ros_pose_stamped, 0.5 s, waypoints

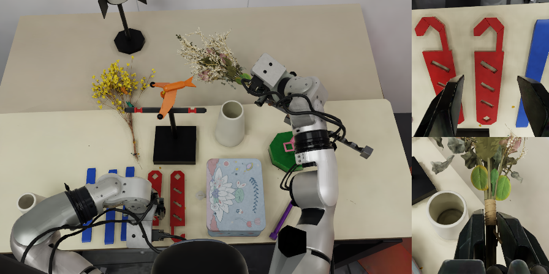R 461 -135 192, 56 47 -68, 75 -63 19, 11. L 212 123 53, 0 0 -100, 6 100 0, 49. Camera -9 -3 864, 46 -2 -89, -5 -100 -1
right_pose: {position: {x: 0.4606, y: -0.1347, z: 0.1924}, orientation: {x: -0.813, y: -0.421, z: -0.392, w: 0.088}}
right_gripper: {position: 0.0110}
left_pose: {position: {x: 0.2120, y: 0.1228, z: 0.0530}, orientation: {x: -0.030, y: -1.000, z: -0.001, w: 0.002}}
left_gripper: {position: 0.0488}

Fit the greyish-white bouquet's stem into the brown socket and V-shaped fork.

right_pose: {position: {x: 0.4606, y: -0.1347, z: 0.1924}, orientation: {x: -0.814, y: -0.420, z: -0.392, w: 0.085}}
right_gripper: {position: 0.0330}
left_pose: {position: {x: 0.2116, y: 0.1233, z: 0.0527}, orientation: {x: -0.024, y: -1.000, z: 0.001, w: 0.001}}
